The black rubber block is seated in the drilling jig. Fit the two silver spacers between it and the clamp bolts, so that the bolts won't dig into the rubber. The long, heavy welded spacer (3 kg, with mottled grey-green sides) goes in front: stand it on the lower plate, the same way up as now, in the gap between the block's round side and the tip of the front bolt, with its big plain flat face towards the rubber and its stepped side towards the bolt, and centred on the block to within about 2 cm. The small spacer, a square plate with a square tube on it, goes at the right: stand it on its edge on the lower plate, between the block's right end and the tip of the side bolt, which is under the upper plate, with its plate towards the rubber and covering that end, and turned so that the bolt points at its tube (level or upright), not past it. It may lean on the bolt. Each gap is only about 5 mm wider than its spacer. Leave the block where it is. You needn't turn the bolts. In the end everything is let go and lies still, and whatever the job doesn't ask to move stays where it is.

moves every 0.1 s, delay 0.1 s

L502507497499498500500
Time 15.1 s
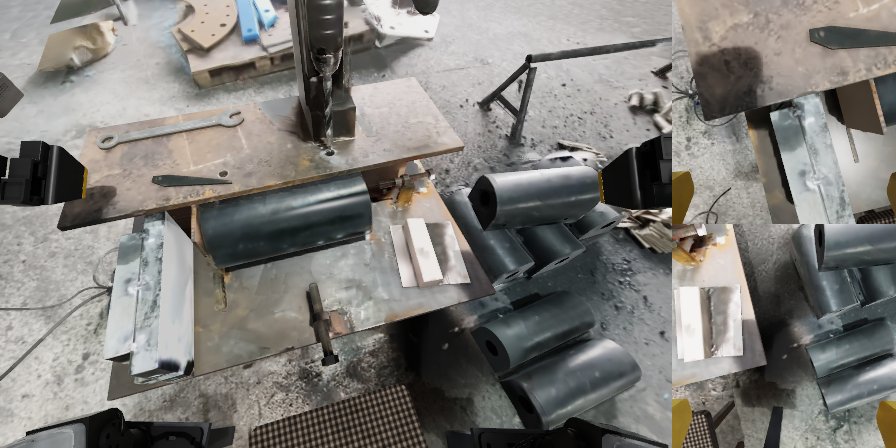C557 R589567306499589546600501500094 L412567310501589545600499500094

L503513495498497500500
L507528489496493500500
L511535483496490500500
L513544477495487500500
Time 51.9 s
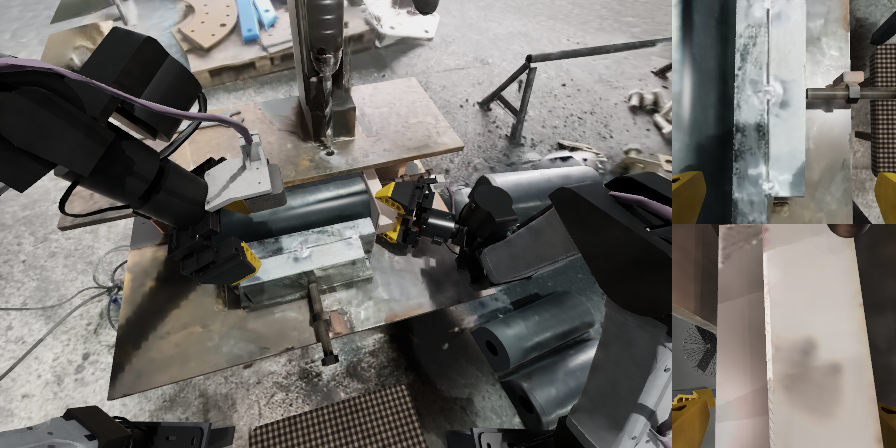C557 R517615336406501535500600498079 L472584302545589510525499403082

R512509507498506498500
R517510504496506496500
R529510499495506492500
R540509493495506489500
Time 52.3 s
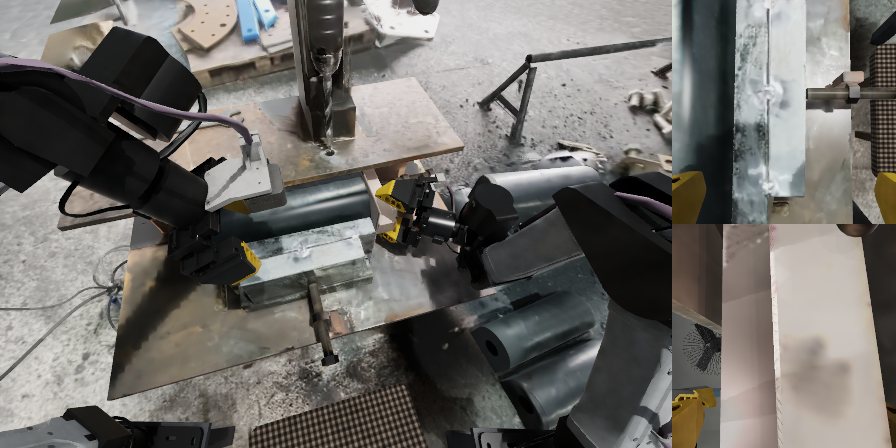C557 R518615335406503534502600496081 L472584302545589510525499403082

R546506489500506483500
R546501487506506478500
R538495484515504469500
R533494484523502461500
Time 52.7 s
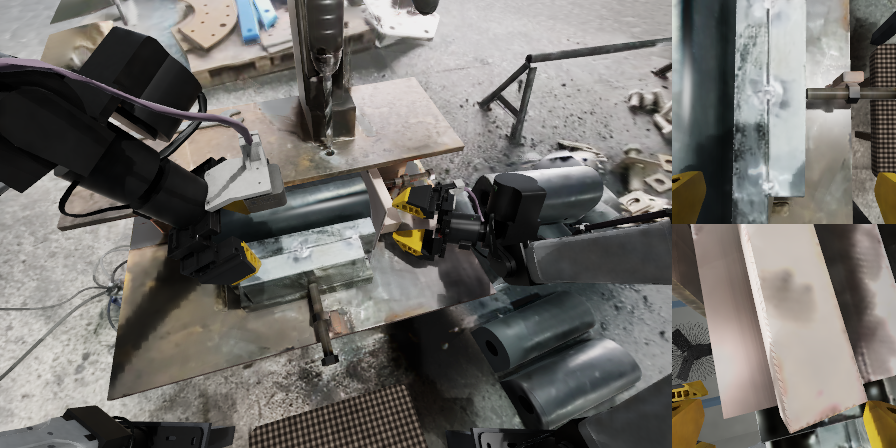C557 R527614326407522531517597481081 L472584302545589510525499403082

R529493490529501454460
R527493500533500449460
R520502506530500446460
R517511510527501444460
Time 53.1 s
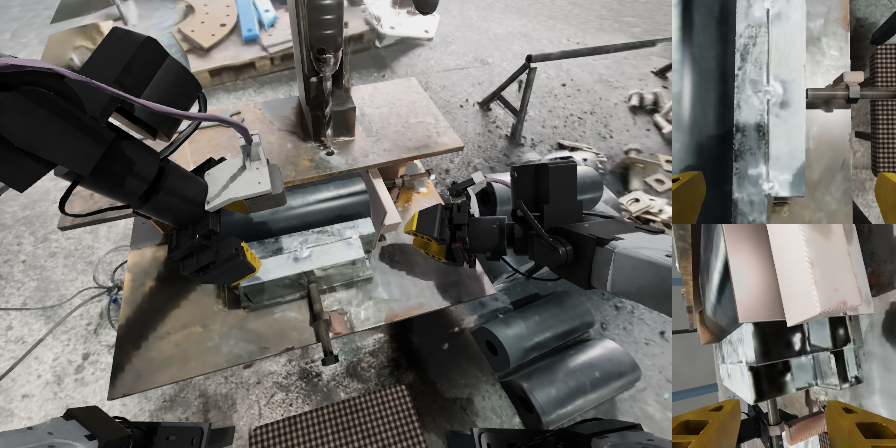C557 R530608315419550531552585499037 L472584302545589510525499403082

R514520515523503443469
R514523519521506442493
R516522522520507444500
R518522524519509445500
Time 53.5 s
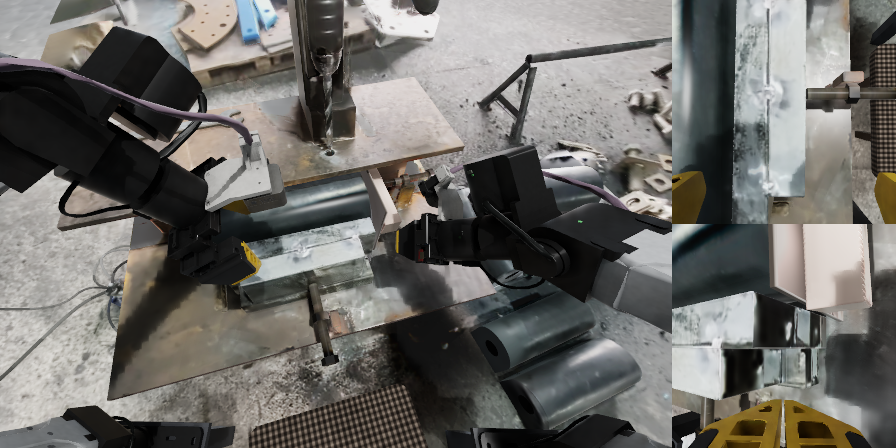C557 R525608312445574538583551522000 L472584302545589510525499403082

R523523523515510453500
R526519523513511460500
R529513522510511472500
R527510520507510480500
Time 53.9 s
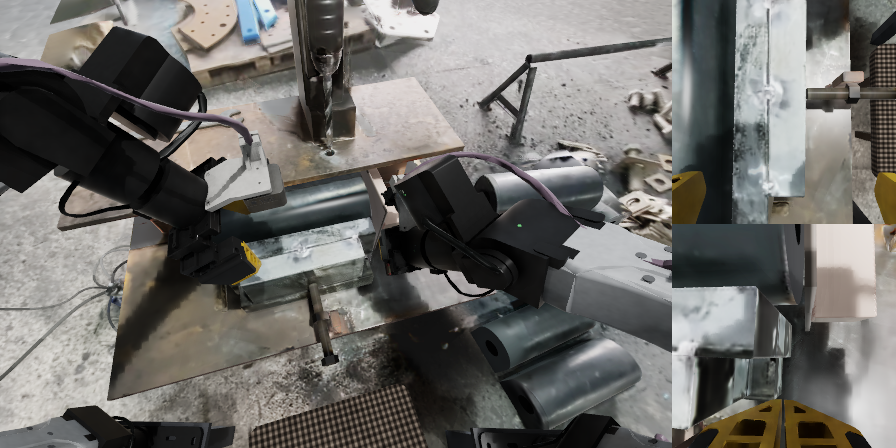C557 R522611313473584548595515527000 L472584302545589510525499403082

R526509517504508485500
R522510515503507487500
R521511513502506488500
R520511512501506489500
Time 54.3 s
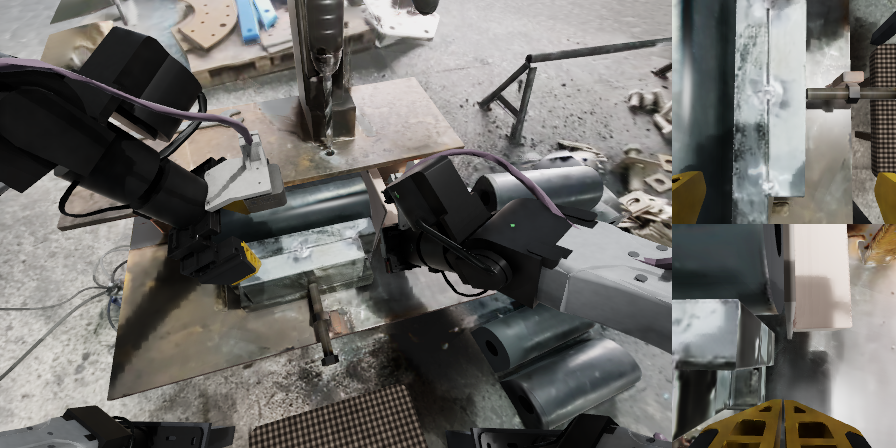C557 R524611315480583552597508525000 L472584302545589510525499403082

R518509510501506490500
R514504509502505493500
R511500508503504496500
R508499505502503498500
